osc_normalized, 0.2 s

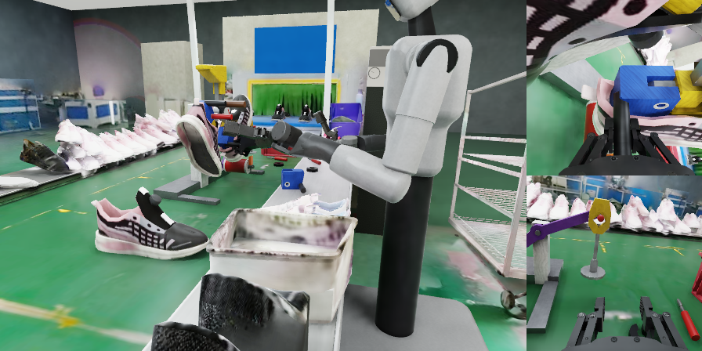R 445 -308 103, 98 -22 1, -22 -96 18, 38. L 570 20 129, 82 -52 -25, -3 -47 88, 17. Camera 146 1144 328, 27 -93 -25, -96 -28 1

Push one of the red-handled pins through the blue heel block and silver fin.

[0.040, -0.289, -0.100, 0.191, 0.164, -0.145, -0.05, 0.000, 0.000, 0.000, 0.000, 0.000, 0.000, 1.00]
